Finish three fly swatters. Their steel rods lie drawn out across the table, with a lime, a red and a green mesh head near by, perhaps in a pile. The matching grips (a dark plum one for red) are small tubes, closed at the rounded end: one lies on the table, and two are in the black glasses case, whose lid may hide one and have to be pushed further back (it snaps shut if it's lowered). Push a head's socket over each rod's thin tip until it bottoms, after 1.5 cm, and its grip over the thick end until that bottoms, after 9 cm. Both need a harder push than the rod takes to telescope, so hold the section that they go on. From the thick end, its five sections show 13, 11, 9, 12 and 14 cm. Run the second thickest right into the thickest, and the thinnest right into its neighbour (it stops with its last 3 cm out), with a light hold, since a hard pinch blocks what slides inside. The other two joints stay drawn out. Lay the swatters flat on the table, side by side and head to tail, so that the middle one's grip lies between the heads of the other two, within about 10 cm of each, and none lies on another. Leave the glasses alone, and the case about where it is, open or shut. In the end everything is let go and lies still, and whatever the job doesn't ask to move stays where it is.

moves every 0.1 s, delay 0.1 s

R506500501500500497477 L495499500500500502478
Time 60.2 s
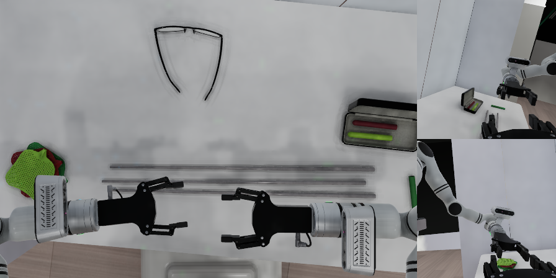C593 R501661209400502500500509600063e573633164 L485666214599511509512474404062e420631163

R512499502500500495478 L490499500501500505478
R526500503500500489486 L479498500503501510485
R536499504500500484500 L469497500503501515500
R543498506501500481500 L462495501504501518500
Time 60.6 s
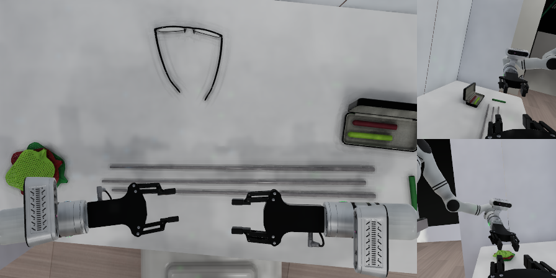C593 R507660211401513500501509600041e577632163 L479665214597521509514476404041e418631161

R545499505501500480500 L460496500504502519500
R547499505501500480500 L459496501504502519500
R547499505501500480500 L459496501504502519500
R547498506501499480500 L459495501503502519500
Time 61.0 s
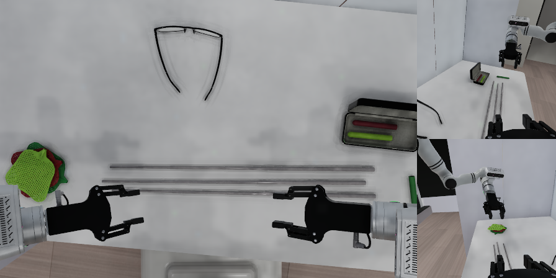C593 R525659214408539500503507600040e588626163 L464663213589545508516485403041e410628159

R546496507501499480500 L459495501503503519500e471479503
R546496507500499480500 L460495502504504519500e471476504
R546497506500499480500 L458493503504503519500
R546496507501499480500 L459493502503503519500
